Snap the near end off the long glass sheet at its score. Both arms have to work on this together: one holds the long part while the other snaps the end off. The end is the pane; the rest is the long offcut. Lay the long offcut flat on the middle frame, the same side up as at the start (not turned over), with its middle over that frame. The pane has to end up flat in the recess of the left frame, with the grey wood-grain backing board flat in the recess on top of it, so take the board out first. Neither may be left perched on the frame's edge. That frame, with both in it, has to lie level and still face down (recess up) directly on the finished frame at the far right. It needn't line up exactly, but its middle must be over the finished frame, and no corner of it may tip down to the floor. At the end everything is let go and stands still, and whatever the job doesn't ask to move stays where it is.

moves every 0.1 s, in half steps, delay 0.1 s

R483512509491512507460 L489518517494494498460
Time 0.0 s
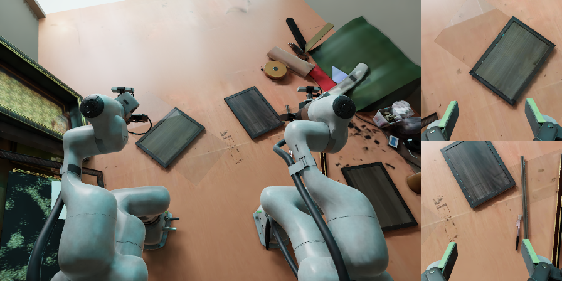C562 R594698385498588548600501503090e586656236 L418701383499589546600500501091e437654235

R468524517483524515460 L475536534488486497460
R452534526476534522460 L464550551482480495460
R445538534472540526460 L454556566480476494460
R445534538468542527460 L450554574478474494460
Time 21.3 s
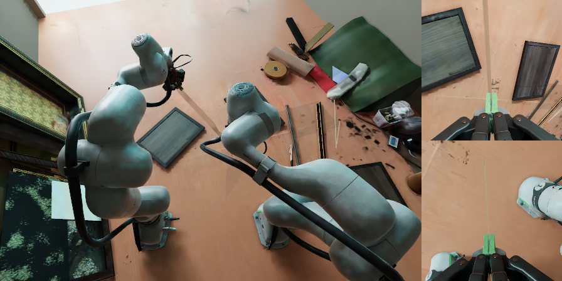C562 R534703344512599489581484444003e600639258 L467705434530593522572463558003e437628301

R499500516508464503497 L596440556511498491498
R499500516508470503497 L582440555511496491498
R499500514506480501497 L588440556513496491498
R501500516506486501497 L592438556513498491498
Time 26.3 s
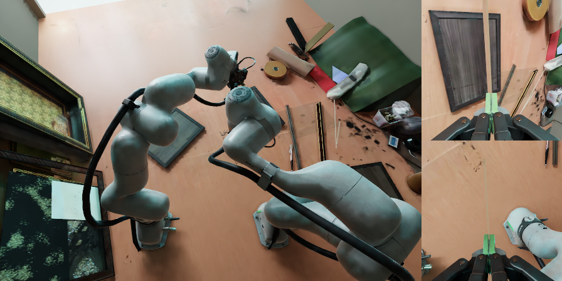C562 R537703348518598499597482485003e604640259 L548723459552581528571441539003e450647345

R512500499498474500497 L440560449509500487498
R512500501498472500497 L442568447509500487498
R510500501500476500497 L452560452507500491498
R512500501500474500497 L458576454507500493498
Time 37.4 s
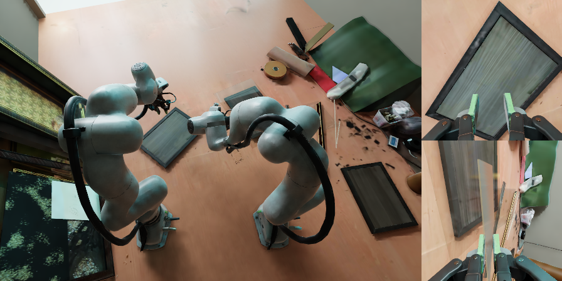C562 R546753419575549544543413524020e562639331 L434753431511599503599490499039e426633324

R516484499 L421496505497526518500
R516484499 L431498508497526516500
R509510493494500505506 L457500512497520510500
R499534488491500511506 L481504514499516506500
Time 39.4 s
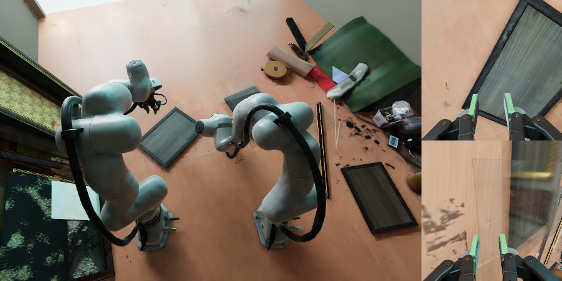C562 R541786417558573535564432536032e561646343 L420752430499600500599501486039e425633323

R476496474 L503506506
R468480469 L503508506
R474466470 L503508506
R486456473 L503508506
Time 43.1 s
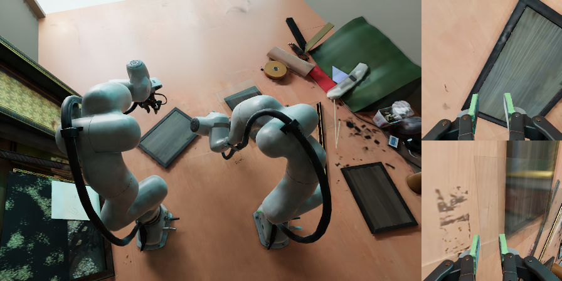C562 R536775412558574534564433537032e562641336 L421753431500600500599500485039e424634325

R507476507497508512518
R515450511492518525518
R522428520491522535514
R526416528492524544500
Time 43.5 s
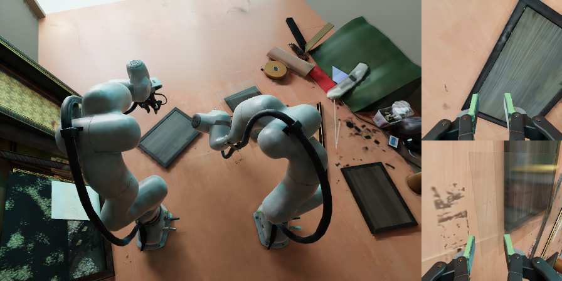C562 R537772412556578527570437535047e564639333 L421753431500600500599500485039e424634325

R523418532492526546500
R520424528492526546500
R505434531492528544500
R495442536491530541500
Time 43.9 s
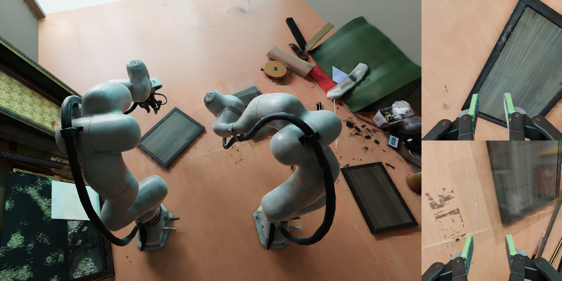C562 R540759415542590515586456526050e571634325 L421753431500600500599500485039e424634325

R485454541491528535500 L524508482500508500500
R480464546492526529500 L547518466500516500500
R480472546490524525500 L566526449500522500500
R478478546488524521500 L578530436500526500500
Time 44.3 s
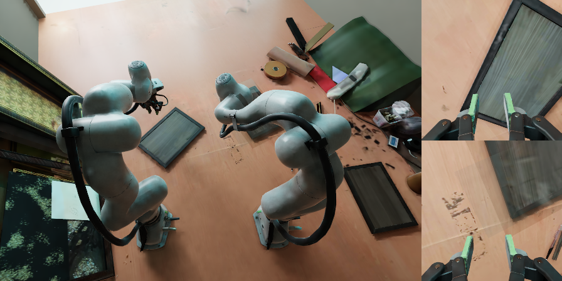C562 R539750419525597506596474514050e574632322 L424754430500600500598500481039e425634324

R474482548488524521500 L578528428502526500500
R472486552486526519500 L576524426502526500500
R469488554484526519500 L572524426502526500500
R469490558484526519500 L572522426502526500500
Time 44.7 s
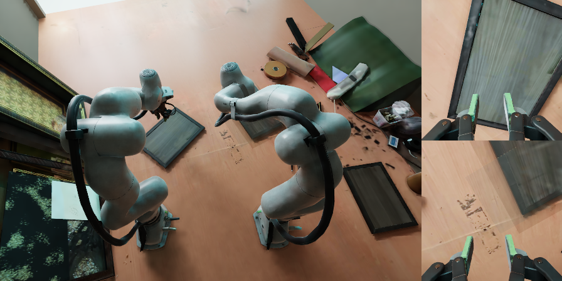C562 R534745422515599498599486504050e575633325 L436759423500600499594499466039e429632322

R469490558484528519500 L570524428502524500500
R471490560484528521500 L570524428502524500500
R471490560484530521500 L570526428502524500500
R471490558484530519500 L568526427502526500500
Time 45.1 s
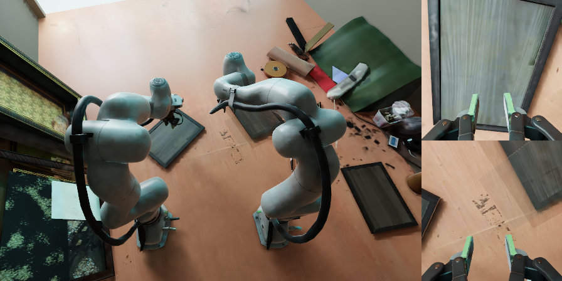C562 R529742427503599490600496493050e574636330 L447764414501600499589499454039e433631318

R471488560484532519500 L566534431502522500500
R469488560484534519500 L562542433502520502500
R471490558485532517500 L553544440502516500500
R471488560482532519500 L544550450502512500500
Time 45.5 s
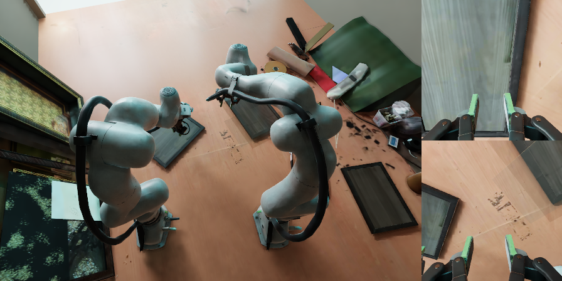C562 R523737433489598484597507479050e575639337 L459770404501600500581499442039e436631317

R473490560482532519500 L533552461502508502500
R477490558483532517500 L529554468500506500500
R488498549487524511500 L522542478
R490502545489522509500 L519538484
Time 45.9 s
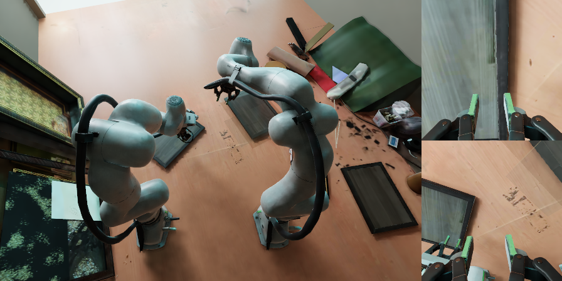C562 R519734437479596480594514468050e575642341 L463775400499600500578501437039e436631318

R491502539489522509500 L517534487
R493502538489520507500 L515532487
R497502536489518507500 L513532487
R499504534490518505500 L511530487
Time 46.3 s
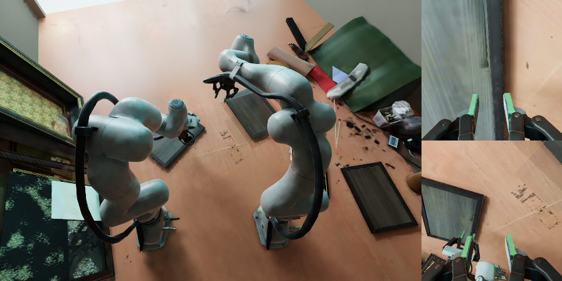C562 R516733440473594479591518462050e575643344 L465780399500600500577500436039e434632322

R499504534490518505500 L511528489
R499506532490518505500 L511526489
R499506532492516505500 L511524489
R504508528492514503500 L509518491
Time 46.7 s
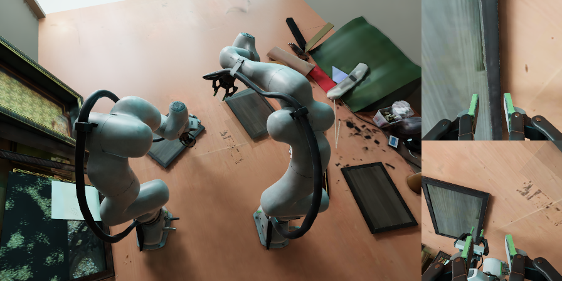C562 R514732442469592478588520458050e575645346 L466783398500600500577500436039e433634325

R508510525492512501500 L507514493
R510510523494510499500 L504508494
R510512523494510499500 L502506494
R510512521494510499500 L502504496
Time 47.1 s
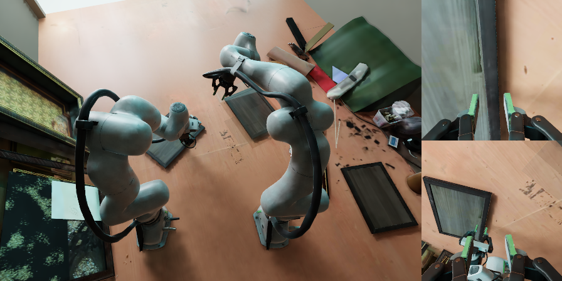C562 R514731443467592477588521456050e575645347 L466784397500600500577500436039e433634327

R510512521494510499500 L502504496
R510512521494510499500 L502504494
R510512521494510499500 L502504494
R510512521494510499500 L502504494
R511512517496508500500 L502504494
R507510513 L502504494
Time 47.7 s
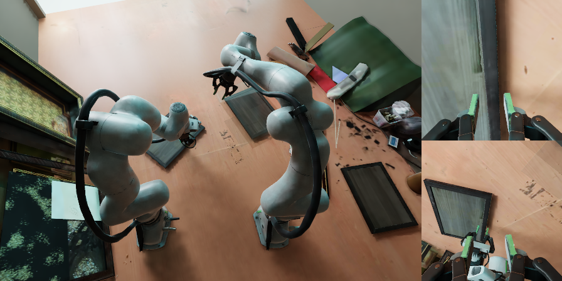C562 R514732444466591477586520453050e576646348 L466784397500600500577500437039e433634327

R503504506 L502504494
L502504496
L502502498
hold
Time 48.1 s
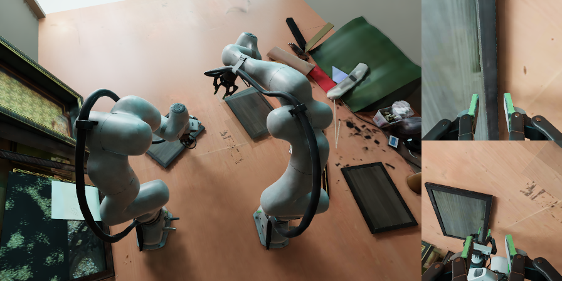C562 R515733445465591477585520452050e576647350 L467785397500600500578500438039e433634327

hold
hold
hold
hold
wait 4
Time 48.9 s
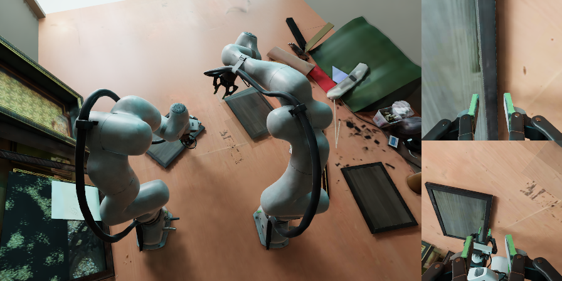C562 R515733445466591477585520452050e576647350 L467785397501600500578500438039e433634327

hold
hold
hold
L500508502
L498514502
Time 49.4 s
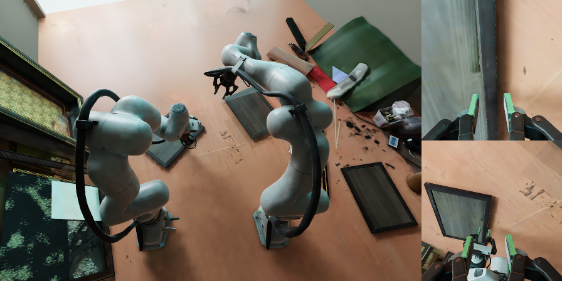C562 R515733445466591477585519452050e576647350 L467785397500600500578500438039e433634327

L500518502
L500518502
L502516502
L502514502
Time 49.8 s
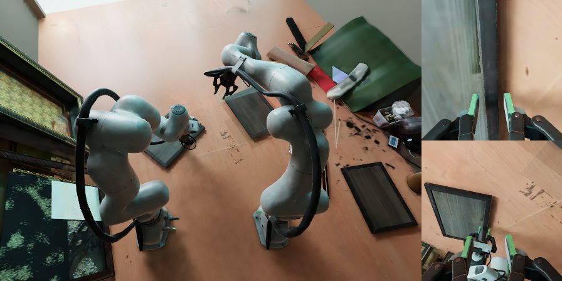C562 R515733445466591477585519452050e576647350 L466787396500600500578500438039e432635329

L504514504
L503512506
L503512506
L501512508
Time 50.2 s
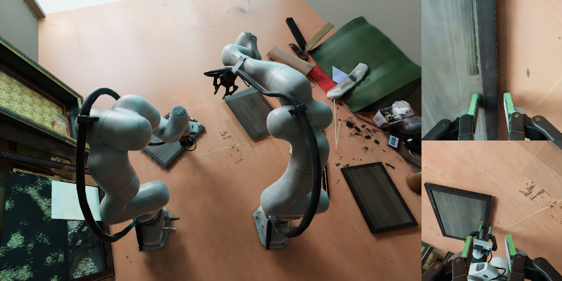C562 R515733445466591477585519452050e576647350 L466789396500600500578500438039e431636331

L501508508
L501506508
L501506506500498500462
L501506506498498500462
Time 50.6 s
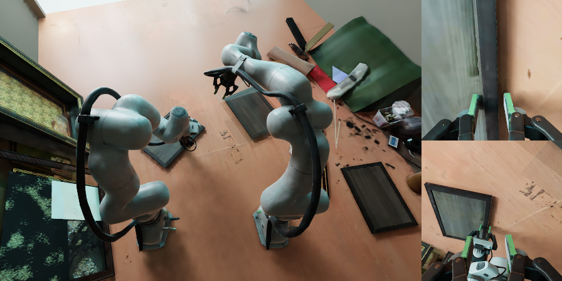C562 R515732445466591477585520452050e576647350 L466790396500600501578500438037e431636332

L504508504498500500464
L506508499498500500475
L504504496496500500481
L504504496496500500481
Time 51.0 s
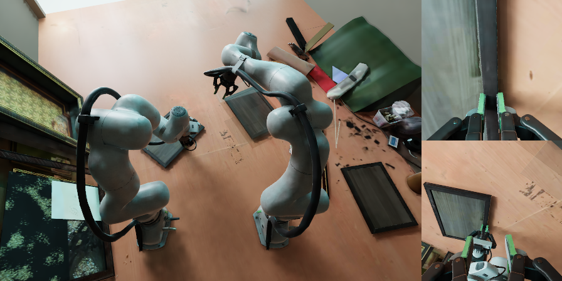C562 R515732445466591477585520452050e576647350 L466789397500600501579501438019e431636332

L504504496496500500481
L504504496
L504504496
L504504496
L504504496
L504504496
L504504496
L504504496
L504504496
L504504496
L504504496
L504504496
L504504496
R491508493490504505500 L504484498494500496490
R481516486479508508500 L502466498491500491490
R471522484473512514500 L498448500487500487490
R461528489468514519500 L488432503489502487490
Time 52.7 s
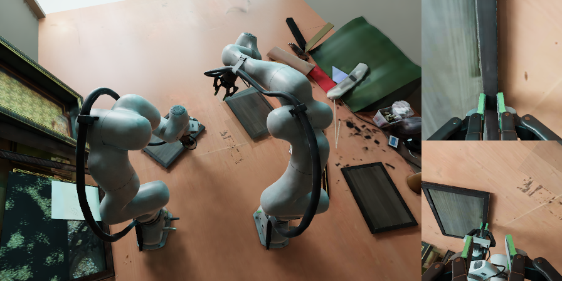C562 R515734442465589472584516448050e576648351 L468788397505600497579494440019e431636330

R454530492466514521500 L482422504489504489490
R454528498466514523500 L480416502489504489490
R452524500466516523500 L476402500485506485490
R454522502468516523500 L472388498482508480490
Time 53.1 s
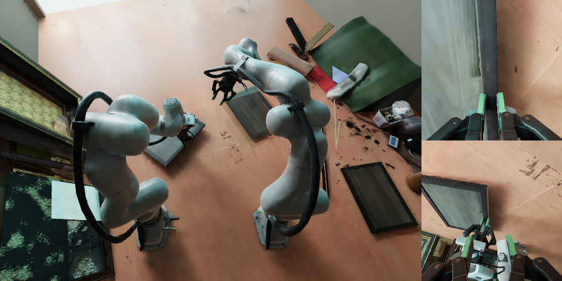C562 R511738438458582462580514441050e577651354 L468781397514599491579483441019e431634325

R461514507474512518500 L472402498487508485490
R461514507474512518500 L474398498486508481490
R457512504472512520500 L476394494484508479490
R463510507479512516500 L480410496488508481490
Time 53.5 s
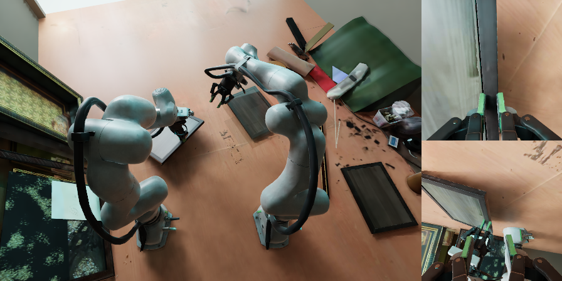C562 R508741436450573454575511435050e578656358 L465769396524595480575469441019e434631319

R463514507476512518500 L476404496486508479490
R461516505472514520500 L476398494482508474490
R465510507479512516500 L480414496486506479490
R465514507476512518500 L478412496484506477490
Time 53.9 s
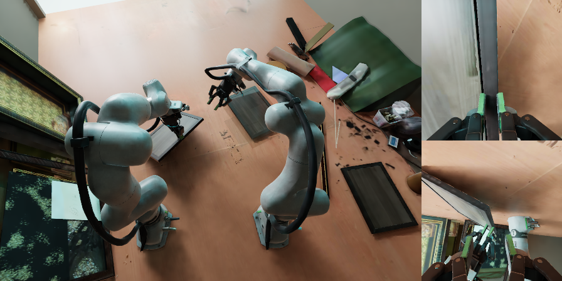C562 R504743434444565449571507430050e579659361 L463758394534589470569455443019e434630316

R461516505472514518500 L479410490482508474490
R458518500468516521500 L477404486476510470490
R456522500466516521500 L475404488475512466490
R456524500464516521500 L475406490473512464490
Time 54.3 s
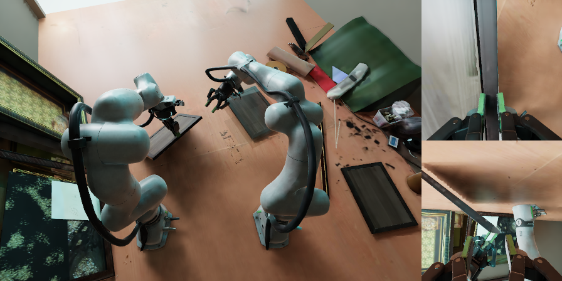C562 R500746431437554445567503426050e580663364 L460748391542581459561441447019e431631317

R456526498464518521500 L475408490471512461490
R452530496464518521500 L472414494471512461490
R450534494466518521500 L472418496471512461490
R451538490470516520500 L470428501469512463490
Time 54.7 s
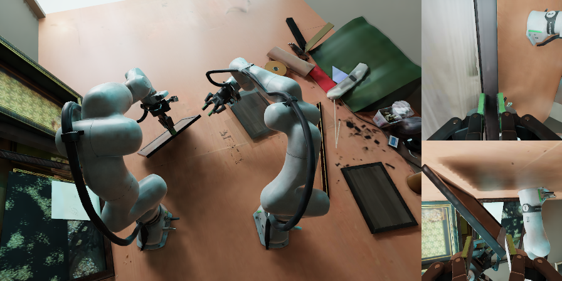C562 R495750429429540442562495421050e581669368 L457738388552565446548424455019e425633322

R451540488475514516500 L465434505469514465490
R451542488483510511500 L463442509469514465490
R451542490489510507500 L461446513467514465490
R462532501496510506500 L458450517467514467490
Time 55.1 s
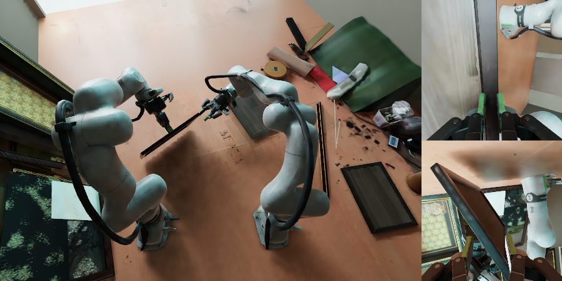C562 R490755424425528440560490421050e581674371 L454731387559547434532412466019e415639331

R471524510498508502500 L458454521465514467490
R479518514500508502500 L456460526464512469490
R482516519502508502500 L455466532462512469490
R482516519502508502500 L454478542462512471490
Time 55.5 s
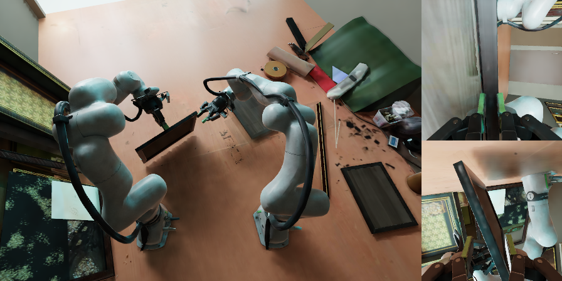C562 R488757422425526440560488421050e581675371 L450728388561525425516403481019e405649342

R482516519502508502500 L454486546464512471490
R482516519502508502500 L460486541474510478490
R482516519502508502500 L463486539478508480490
R485514515502506500500 L465482537479508482490
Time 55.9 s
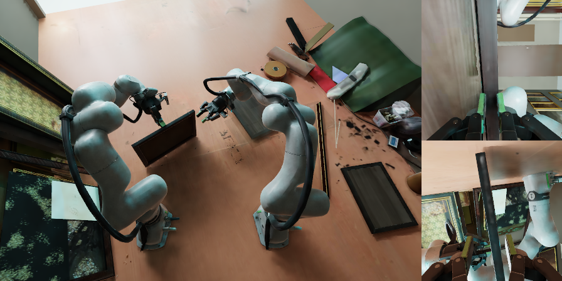C562 R487757423424526441559488420050e581676371 L445730392560504420503400497019e398664353

R489512509 L465476533481508484490
R493508507 L469474532483506487490
R498504506 L474472526487504489490
R499502506 L478476520493502491490
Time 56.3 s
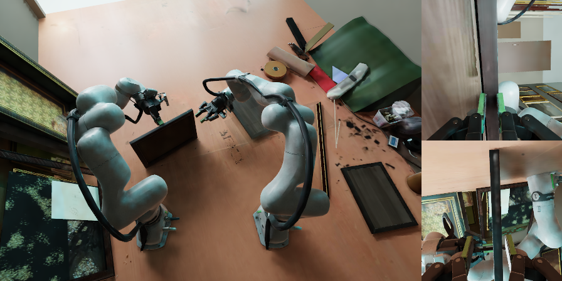C562 R485759424423526442557488419050e580676372 L442732396558493419497400506019e395674358

R499502506 L483480515497502494490
R499502506 L487484511
R499502506 L489488509
R501502506 L489488507
